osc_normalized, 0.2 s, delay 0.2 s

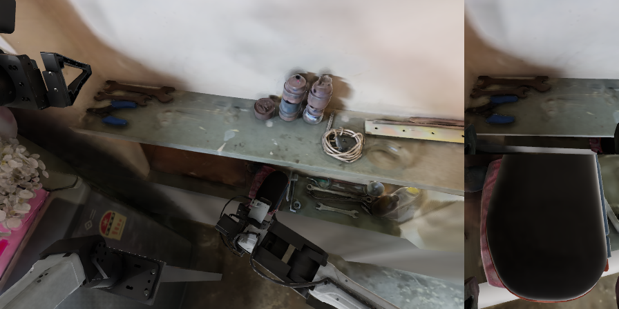R 282 50 78, 75 -17 -64, -24 -97 -3, 98. L 268 359 766, 83 3 -56, 3 -100 -1, 98. Camera 57 -1 1013, 41 20 -89, 23 -97 -11

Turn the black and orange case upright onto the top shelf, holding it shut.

[0.053, -0.020, -0.003, 0.000, 0.000, 0.000, -1.00, 0.000, 0.000, 0.000, 0.000, 0.000, 0.000, -1.00]
